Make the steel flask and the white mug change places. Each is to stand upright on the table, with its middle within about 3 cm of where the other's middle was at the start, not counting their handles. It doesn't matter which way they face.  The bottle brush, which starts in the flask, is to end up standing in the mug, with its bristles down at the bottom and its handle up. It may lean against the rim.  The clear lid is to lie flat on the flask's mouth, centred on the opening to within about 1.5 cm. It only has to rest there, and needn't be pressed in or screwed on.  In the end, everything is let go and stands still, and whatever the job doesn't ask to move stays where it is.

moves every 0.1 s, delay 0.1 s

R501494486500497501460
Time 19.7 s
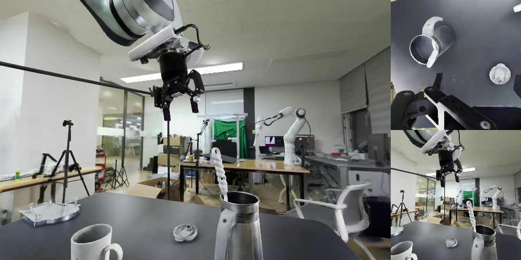C495 R489488353516599494416516552085e411399259

R501489472500494502460
R505481448500487503460
R507475428500482505463
R513475417501476506471
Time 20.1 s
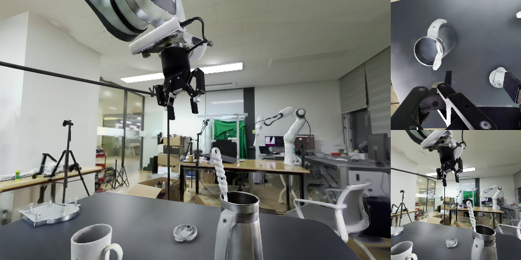C495 R492485347514599494412515546060e410400256

R518479414502473507480
R527494429502473507489
R535507446501473507500
R544527473499473506500
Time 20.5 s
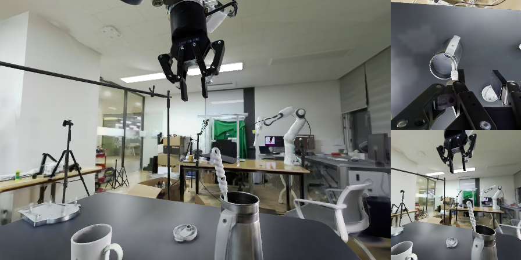C495 R500480325508600499403508524035e407402245

R552541495498473506500
R556552519498477505500
R558559535498482505500
R556562544498488503500
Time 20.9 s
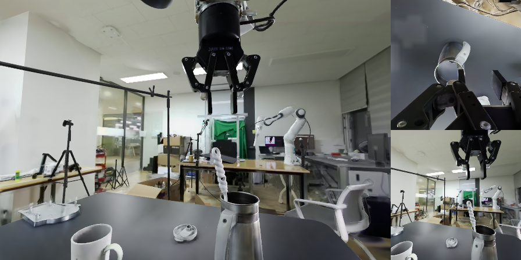C495 R512491320502600501400502500035e415401251

R554564547498493502500
R548564544498496501500
R542564540
R532554529
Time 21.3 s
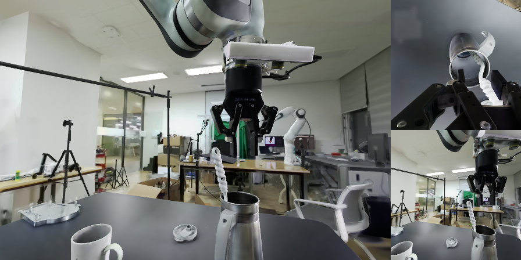C495 R525510332500600500400500493035e430401272

R524545520
R516525512
R510510508
R506499506
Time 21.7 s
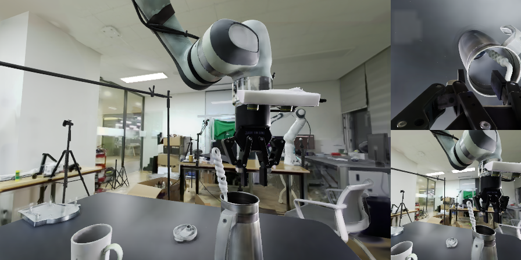C495 R531525337500600498400499493035e438406286

R504495505
R503495504
R502496503
R501497502
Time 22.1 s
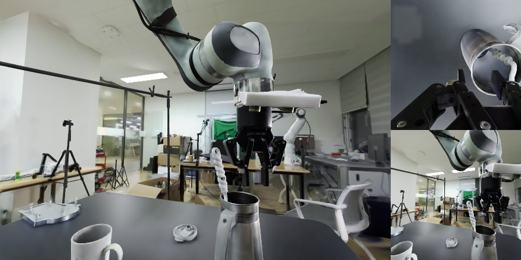C495 R532525339500600498400500492035e438406287

hold
hold
hold
hold
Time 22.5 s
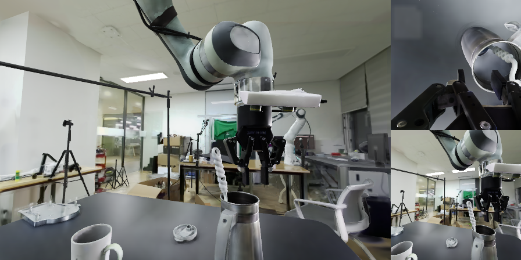C495 R532524339500600500400500492035e438406287

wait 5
R500512502500495500500
R500525504500490500500
R501535506500486500500
R502544507500485499500
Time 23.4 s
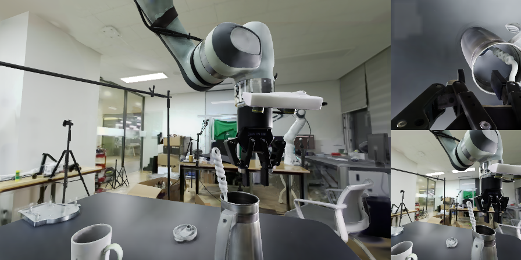C495 R532526339500600500401500486035e439407288

R502540506500489499500
R502534504500493499500
R502523503500497499465
R501515502500499499465
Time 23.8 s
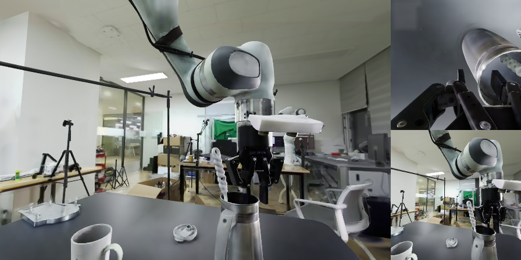C495 R532536340500600500403499475034e442410292

R500508502500499499467
R500506503500499499476
R500505503501500499485
R500505502500500499493
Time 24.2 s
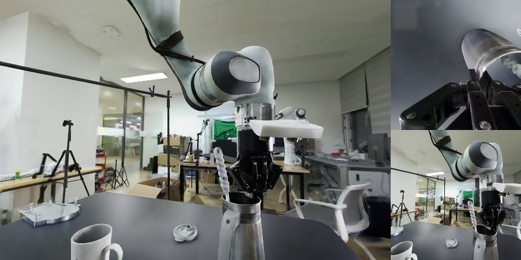C495 R533538340500600499403499475007e443410293

R499495503500502500494
R498484504500504500494
R488474513500515500494
R477465523500526500494
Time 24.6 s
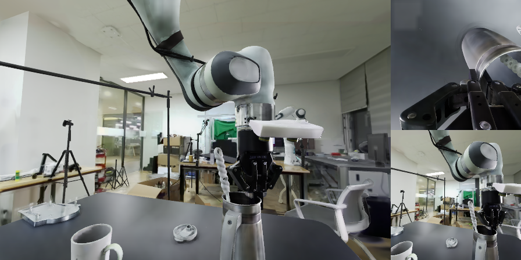C495 R533537341500600500403500476006e442410293

R465463532500537500494
R457465536499543500494
R454474535499547500494
R453484531498549500494
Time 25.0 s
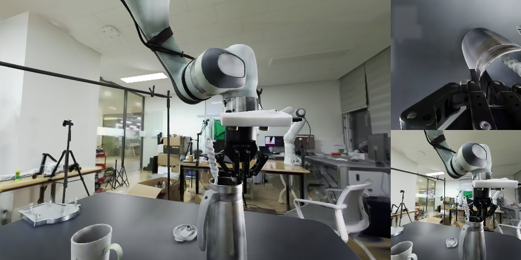C495 R525531351500600501401500511006e439408292

R454494528498548501494
R455501527498547501494
R462507522498538500494
R469510518499531499494
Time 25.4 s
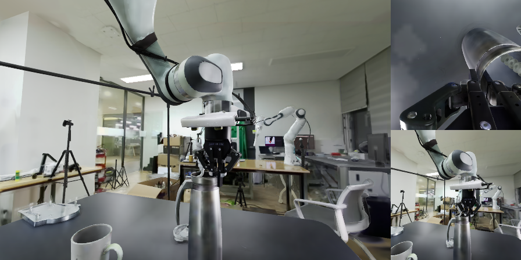C495 R512531362499600500416499554006e434407293

R482507511499520499494
R492503505499512499494
R499498501500507499494
R501496501500505499494
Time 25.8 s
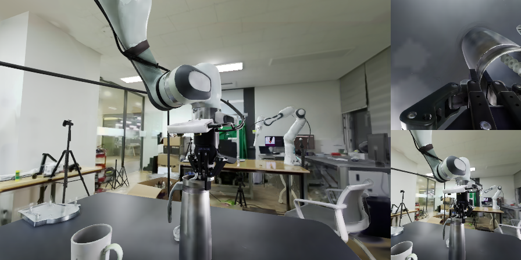C495 R506535365499600499427500568006e433408295

R501495501500504499494
R500495501500503499494
R500495501
R500495501
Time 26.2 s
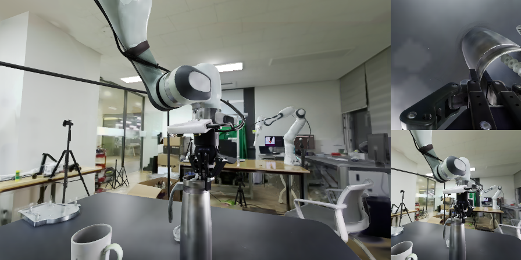C495 R506535366499600500429500570006e433408295

R500495500
R500495500
R500495500
R500496499
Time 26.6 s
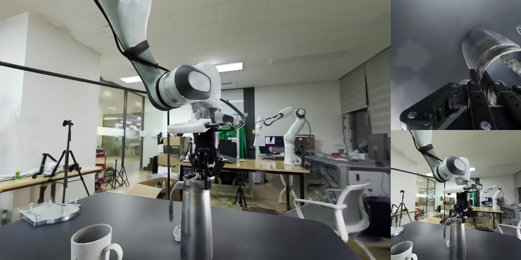C495 R506534366500600500430500571006e433408295

R500498499
hold
R499501498
R498501498
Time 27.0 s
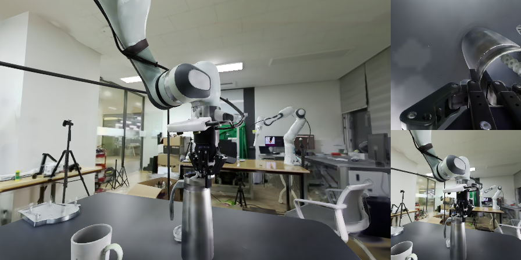C495 R507533366500600500429500571006e432408295

R498501498
R498501498
R498501499
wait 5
R502505503
R504510507
R504514507
R504517507
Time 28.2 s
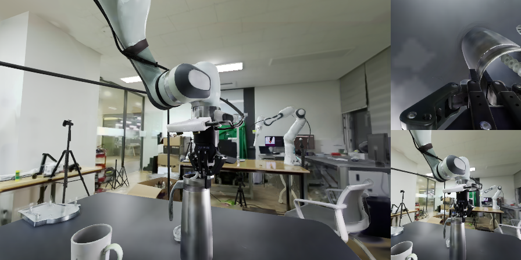C495 R506534366500600499429500571006e432408295

R504516508
R504514509
R505511510
R505509511
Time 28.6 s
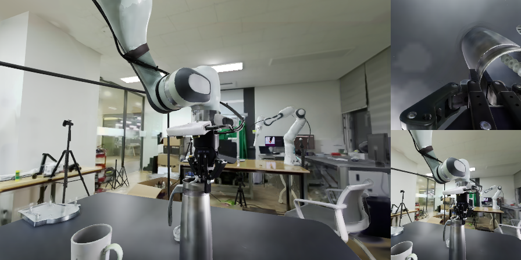C495 R506537365499600497429501571006e433408296

R505508511503501499530
R505508511503501499530
R504507511503501499528
R503508509502501500519
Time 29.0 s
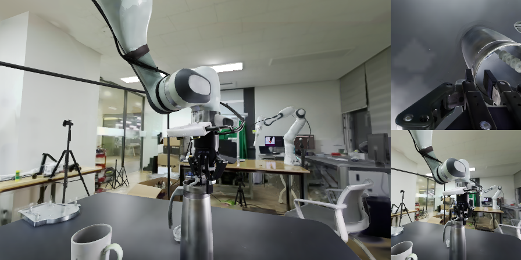C495 R507537365500600498429502571021e433409297

R502492508502501500511
R502477508
R494463505501500500500
R484454500
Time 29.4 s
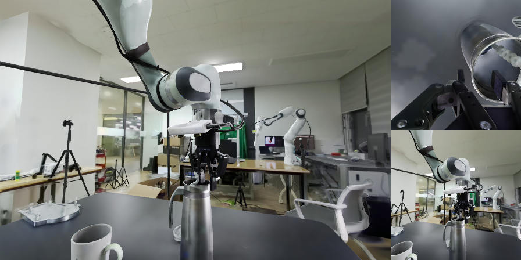C495 R508534367501600500430501571036e432408295

R462462494499497500500
R443475489499497500500
R424497484498495500500
R413513480498495499500
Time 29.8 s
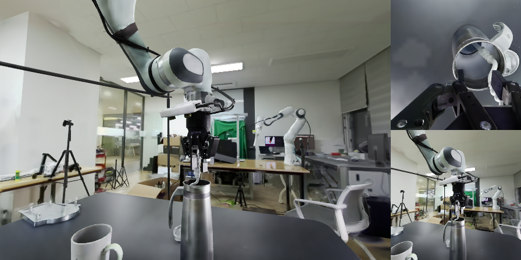C495 R498522368501600500428501570036e428404287

R410524478498494499500
R413529479500494498500
R416533480501494498500
R419534481501494497500
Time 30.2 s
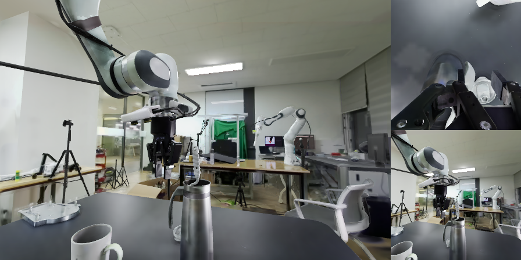C495 R472528364501600496425503566036e423401278

R421536481501494497500
R422537482501494498500
R425537483501495498500
R429537484500496498500
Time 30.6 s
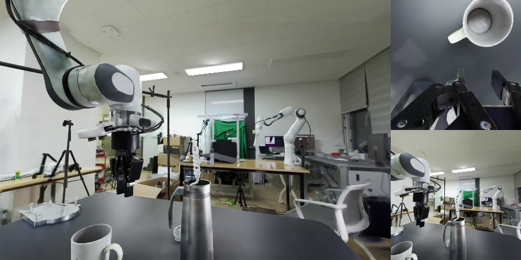C495 R447539360503600496421505561036e419400275

R444532487500497498500
R458529491
R479521495
R492515498
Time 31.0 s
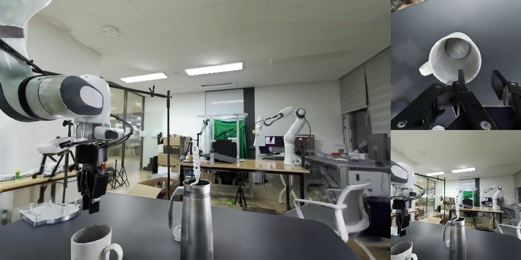C495 R429547357504600496419506558036e416400276

R500509500
R502507501
R502506501
R502506501
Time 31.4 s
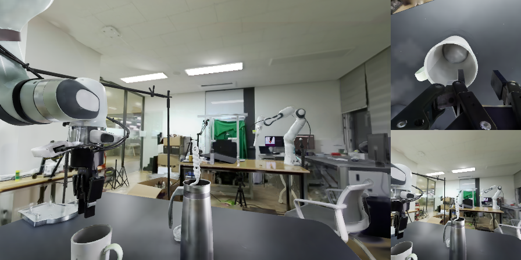C495 R428549356504600496419506558036e416400278

R501505500
R501504500
R501503500
hold
